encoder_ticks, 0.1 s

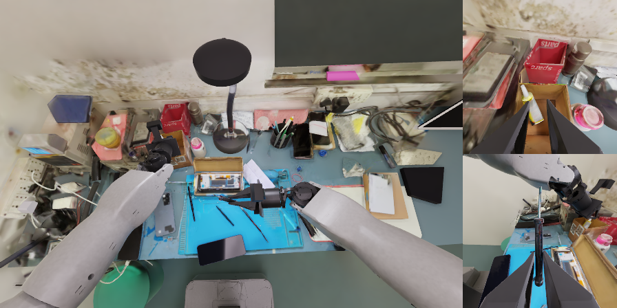R joints -42 -40 85 68 -50 29 47, 516 -44 198, 0 98 -21, 100 0 0, 14. L joints 28 18 -42 -56 54 12 -33, 762 203 152, 78 17 -61, 22 -98 0, 27. Torso joints -72. Base. Head 0 63. Camera 415 -54 774, 41 1 -91, -2 -100 -3
1575,1596,3010,2822,1479,2377,2588,14,2371,2257,1569,1406,2667,2190,1669,27,-72,0,0,2048,2048,2766

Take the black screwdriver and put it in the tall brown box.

1575,1596,3010,2822,1479,2377,2588,0,2348,2279,1576,1312,2679,2226,1635,45,-72,0,0,2048,2048,2768
